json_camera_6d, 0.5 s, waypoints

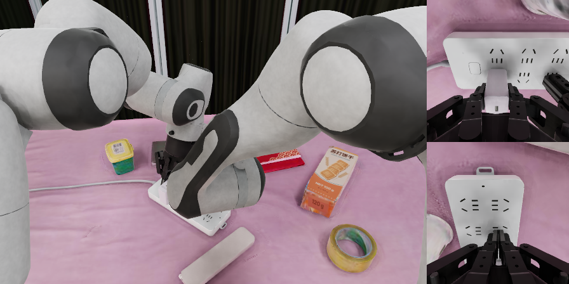R -47 163 893, -25 61 76, -60 52 -61, 1. L -116 123 923, -25 91 34, 80 39 -46, 27. Camera 753, 0 -76 -65
{"right": {"position": [-0.047, 0.163, 0.893], "rotation": [0.763, 0.602, -0.235, -0.598, 0.518, -0.611], "gripper": 0.001}, "left": {"position": [-0.116, 0.123, 0.923], "rotation": [0.546, -0.162, 0.822, 0.801, 0.389, -0.456], "gripper": 0.027}}

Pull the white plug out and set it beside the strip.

{"right": {"position": [-0.047, 0.167, 0.897], "rotation": [0.767, 0.599, -0.233, -0.593, 0.520, -0.615], "gripper": 0.000}, "left": {"position": [-0.117, 0.089, 0.893], "rotation": [0.547, -0.163, 0.821, 0.801, 0.388, -0.456], "gripper": 0.000}}
